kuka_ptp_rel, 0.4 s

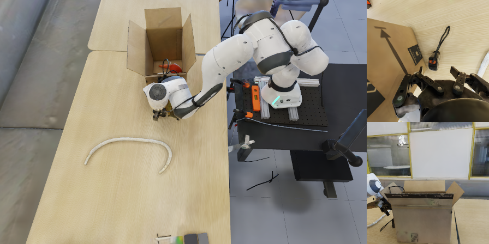R joints 43 42 -26 -103 -5 141 33, 636 150 89, 10 -34 -94, 14 94 -32, 84. Camera 459 793 1175, 3 -46 -88, -100 -7 0

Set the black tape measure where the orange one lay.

PTP_REL {A1 -1.12, A2 1.04, A3 0.64, A4 -0.45, A5 0.26, A6 2.18, A7 -1.71}
GRIP(62.5)
